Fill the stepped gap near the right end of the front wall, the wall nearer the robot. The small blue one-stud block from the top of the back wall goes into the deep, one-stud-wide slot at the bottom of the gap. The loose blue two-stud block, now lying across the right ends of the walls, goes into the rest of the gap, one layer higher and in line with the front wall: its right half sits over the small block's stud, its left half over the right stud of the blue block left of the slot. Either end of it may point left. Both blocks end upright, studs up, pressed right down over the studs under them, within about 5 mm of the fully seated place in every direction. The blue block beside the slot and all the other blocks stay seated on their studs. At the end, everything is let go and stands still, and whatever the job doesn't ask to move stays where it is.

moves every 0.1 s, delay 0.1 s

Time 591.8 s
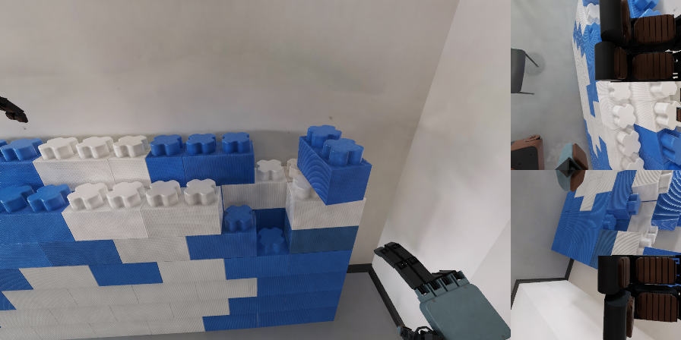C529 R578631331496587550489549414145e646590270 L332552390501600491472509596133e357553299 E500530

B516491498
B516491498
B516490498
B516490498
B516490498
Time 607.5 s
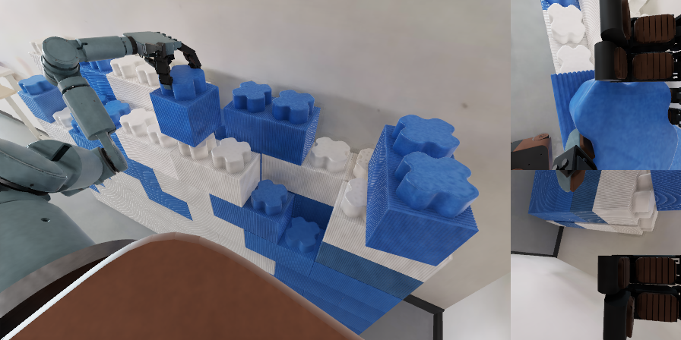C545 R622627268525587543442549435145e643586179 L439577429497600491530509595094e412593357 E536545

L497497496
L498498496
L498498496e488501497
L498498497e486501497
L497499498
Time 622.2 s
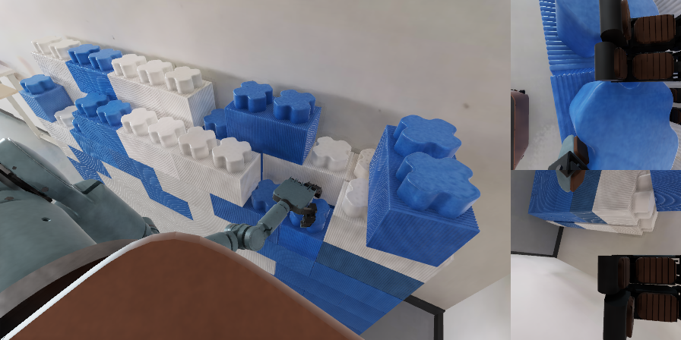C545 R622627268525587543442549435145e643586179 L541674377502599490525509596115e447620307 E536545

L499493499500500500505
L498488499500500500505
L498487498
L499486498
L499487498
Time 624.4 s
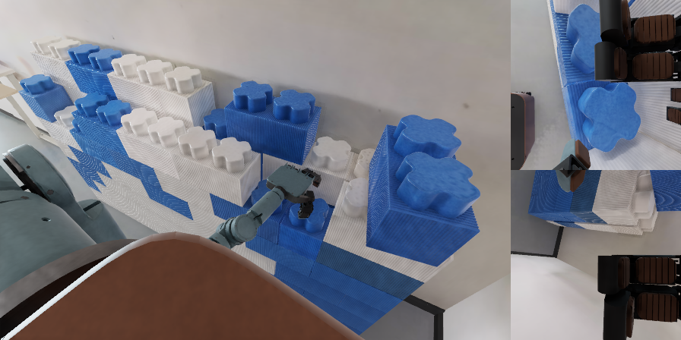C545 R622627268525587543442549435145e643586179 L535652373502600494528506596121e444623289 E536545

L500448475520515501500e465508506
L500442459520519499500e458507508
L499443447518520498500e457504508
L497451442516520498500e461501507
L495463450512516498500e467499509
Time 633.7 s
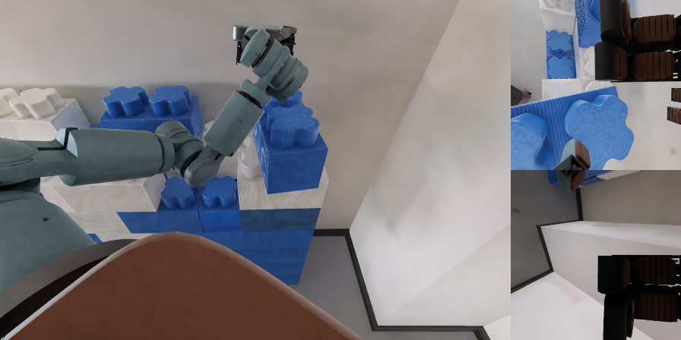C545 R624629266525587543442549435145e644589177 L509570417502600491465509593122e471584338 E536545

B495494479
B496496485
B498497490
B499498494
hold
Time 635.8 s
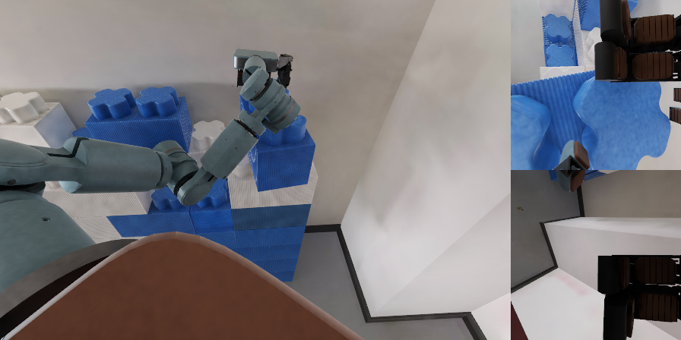C545 R621628265526587543441549436145e641588176 L507585417502600491465509593125e464595335 E536545

L499509500
L499507500
L500503502500500500460
L500500503500500500460
L499499502500500500464
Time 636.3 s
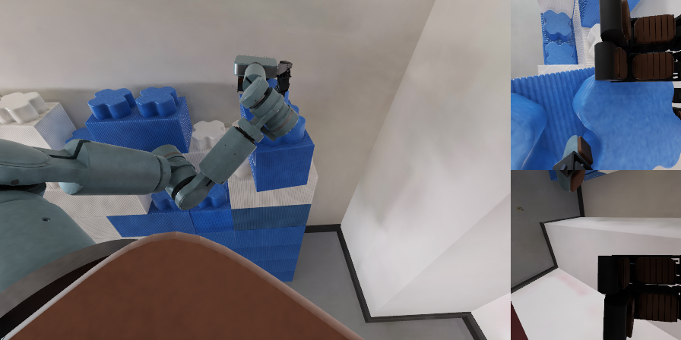C545 R621628265526587543441549436145e641588176 L507588417503600491465509593110e463597334 E536545

L499500500500500500465
L500494500500500501465
L500488500
L500485500
L500485500
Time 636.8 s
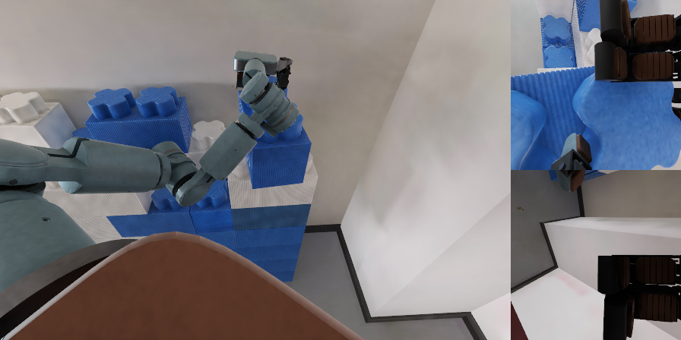C545 R621628265526587543441549436145e641588176 L506585418500600492465508593109e463595335 E536545

L501485500
L501491500
L500497500
hold
hold
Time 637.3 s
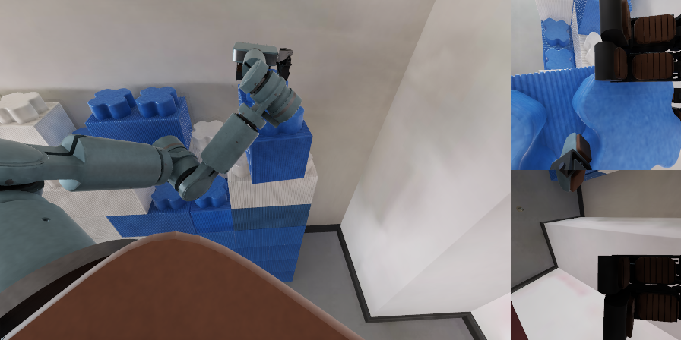C545 R621628265526587543441549436145e641588176 L506581418501600492465508593108e465592336 E536545

hold
L495500498500497499490
L489500495500493499490
L488500493500492500490
L489500493500493500490
L491499495500495500490
L491499496499494500490
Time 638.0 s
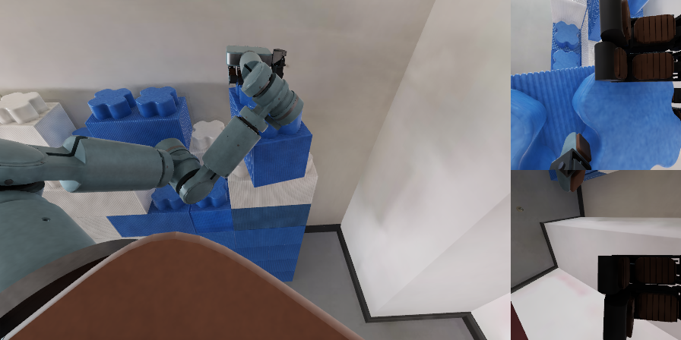C545 R621628265526587543441549436145e641588176 L501581416503600492455509589108e466593335 E536545

L489500494499493500490
L489500494500493500490
L489500494500492500490
L491499495500494500490
L491499495500495500490
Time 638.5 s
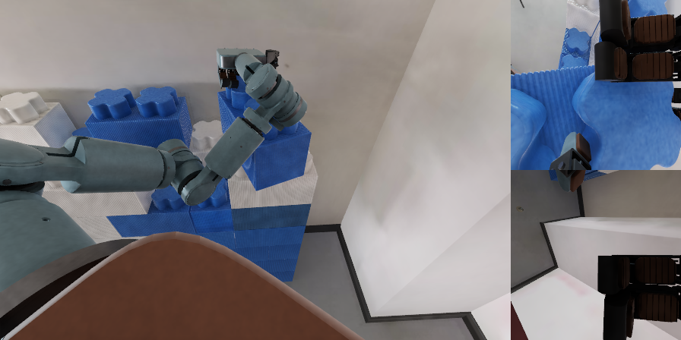C545 R621628265526587543441549436145e641588176 L495581413504600492444509582108e467592333 E536545

L489500494500493500490
L489500494500492500490
L489499494500493500490
L491499495500495500490
L491500495500494500490
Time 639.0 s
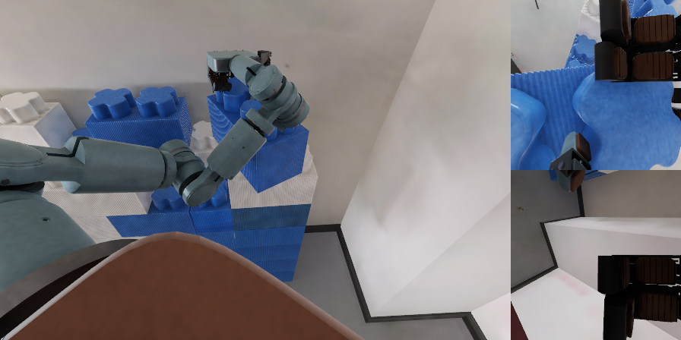C545 R621628265526587543441549436145e641588176 L489581410505600492433509573108e468592333 E536545

L489500494500493500490
L488499494500493500490
L489499494500492500490
L491500495500494500490
L491500495500494500490
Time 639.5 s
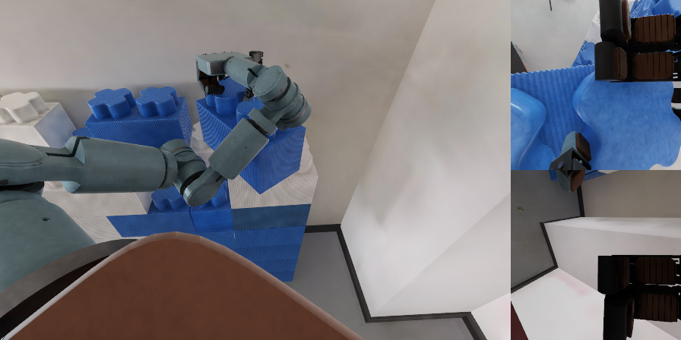C545 R621628265526587543441549436145e641588176 L483581406506600493424509564108e469591332 E536545

L489500494500493500490
L488500494499493500490
L488499494499492500490
L491499496500494500490
L492499496500495500490
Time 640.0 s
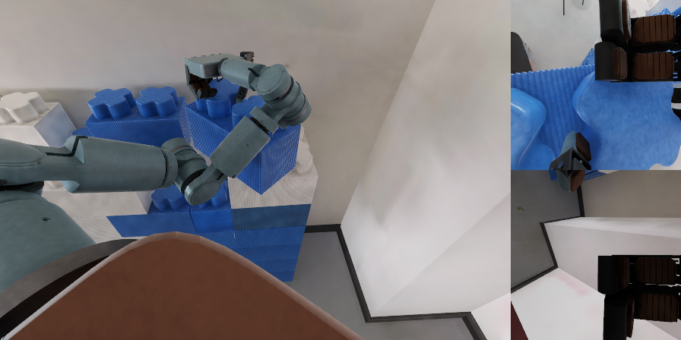C545 R621628265526587543441549436145e641588176 L477581403507600494416510553107e470590332 E536545

L489500494500493500490
L488500494500492500490
L488500494500492500490
L491499495500494500490
L491499495500494500490
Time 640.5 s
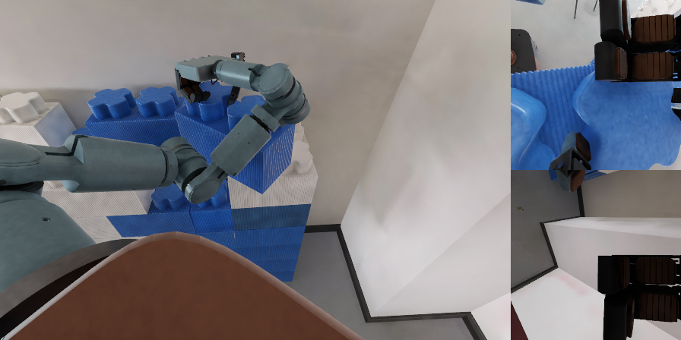C545 R621628265526587543441549436145e641588176 L471581400508600495410510541107e470590333 E536545

L489499495500493500490
L488499495500493500490
L488500494500492500490
L491500495500494500490
L491499495500495500490
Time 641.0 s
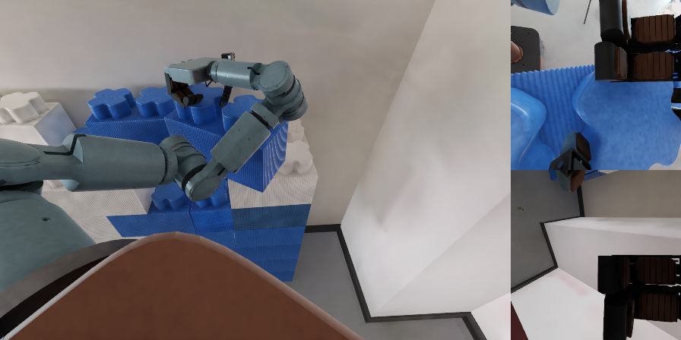C545 R621628265526587543441549436145e641588176 L466581397509599496405510529107e470589334 E536545

L488499494500493500490
L488500494500492500490
L488500495500492500490
L490499495500494500490
L490499496500494500490
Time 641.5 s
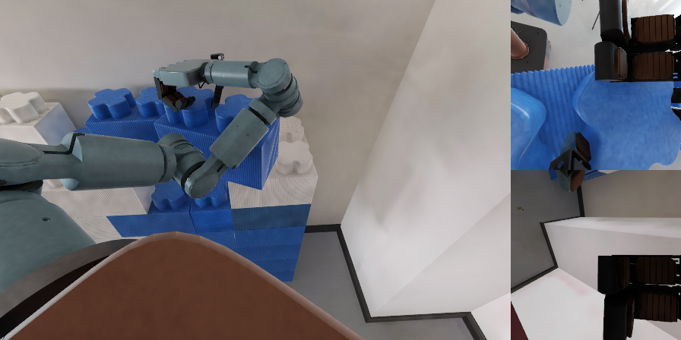C545 R621628265526587543441549436145e641588176 L459581394510599497402510516107e469588335 E536545

L488500495500493500490
L488500495500492500490
L488499495500492500490
L491499496499495500490
L490500498500495500490
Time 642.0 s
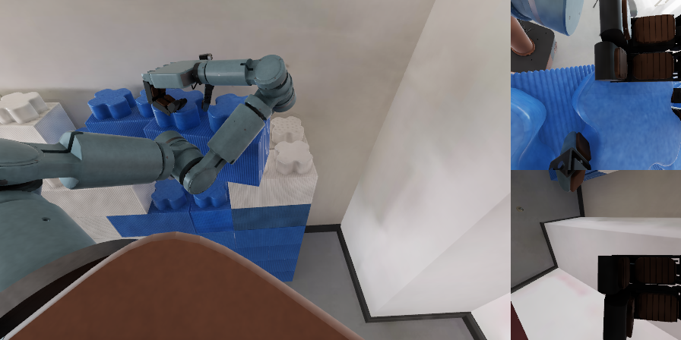C545 R621628265526587543441549436145e641588176 L454581392510599498401510504107e468587337 E536545

L487500499500494500490
L486500499500495500490
L487499498500495500490
L487499498500494500490
L490500499500496500490
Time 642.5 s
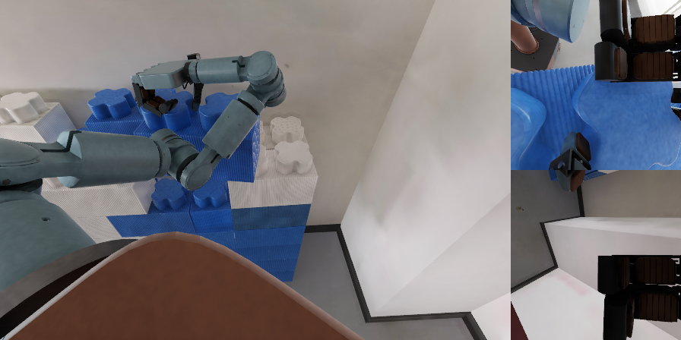C545 R621628265526587543441549436145e641588176 L446581391510599499401510493107e466587340 E536545

L491500501500498500490e500502499
L488500502500497500490e499503499
L487501502
L486500503500498500490
L486500503500497500490
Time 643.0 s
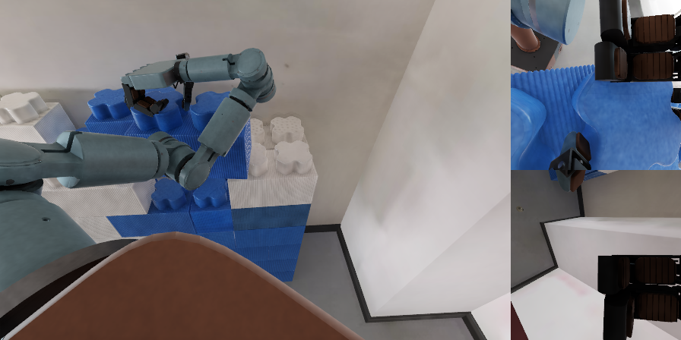C545 R621628265526587543441549436145e641588176 L440581391511599499401510487107e464588341 E536545

L487500502500497500490
L487500502500497500490
L489500502
L489501503500498500490
L488502503500497500490
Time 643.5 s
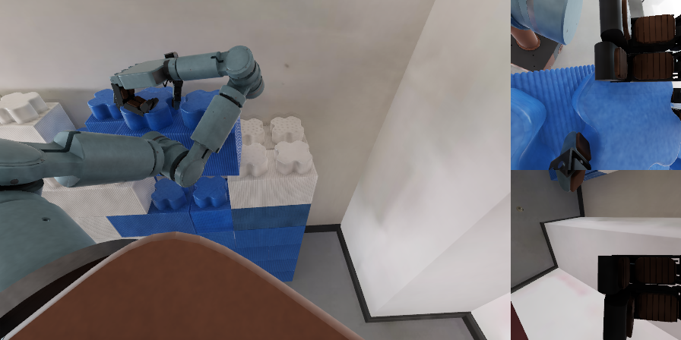C545 R621628265526587543441549436145e641588176 L433581392511599500402510482107e460589344 E536545

L487502503500497500490
L487502504
L487502504500498500490
L487502503500497500490
L488501503500497500490
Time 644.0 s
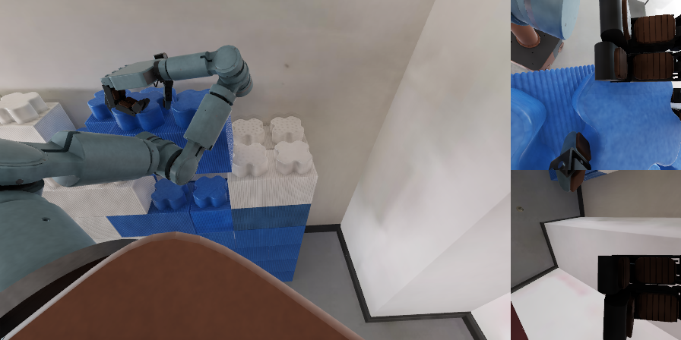C545 R621628265526587543441549436145e641588176 L426583394511599501403511478107e456590346 E536545

L490501503
L495505502
L498508502
L498508502
L498507502
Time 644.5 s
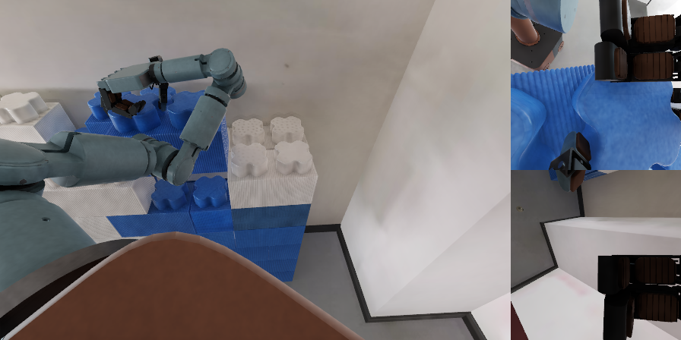C545 R621628265526587543441549436145e641588176 L423585396511599501404511476107e454592346 E536545

L499506502
L499506501
L499505501
L499504501
L499504501
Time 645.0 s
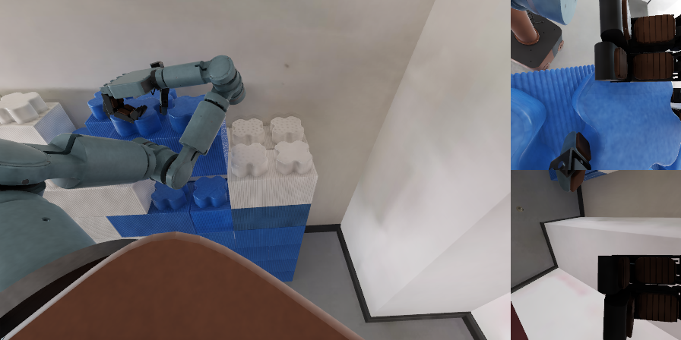C545 R621628265526587543441549436145e641588176 L422589397511599501404511476107e453594346 E536545

L500504501
L500503501
L499503501
L499503501
L500502500
